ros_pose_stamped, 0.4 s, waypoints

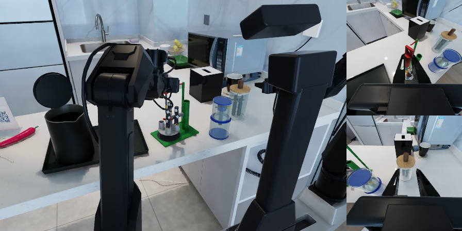R 351 -315 208, 97 0 -26, 0 -100 0, 41. L 431 58 238, 79 -54 -30, -56 -83 0, 16. Camera -278 333 533, 80 -34 -49, -39 -92 0
right_pose: {position: {x: 0.3514, y: -0.3149, z: 0.2084}, orientation: {x: 0.793, y: -0.001, z: 0.609, w: 0.001}}
right_gripper: {position: 0.0406}
left_pose: {position: {x: 0.4311, y: 0.0576, z: 0.2378}, orientation: {x: 0.772, y: -0.237, z: 0.564, w: 0.175}}
left_gripper: {position: 0.0158}

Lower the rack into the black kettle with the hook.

right_pose: {position: {x: 0.3509, y: -0.3146, z: 0.2075}, orientation: {x: 0.793, y: 0.000, z: 0.610, w: 0.001}}
right_gripper: {position: 0.0417}
left_pose: {position: {x: 0.4292, y: 0.0628, z: 0.2506}, orientation: {x: 0.766, y: -0.229, z: 0.575, w: 0.173}}
left_gripper: {position: 0.0000}
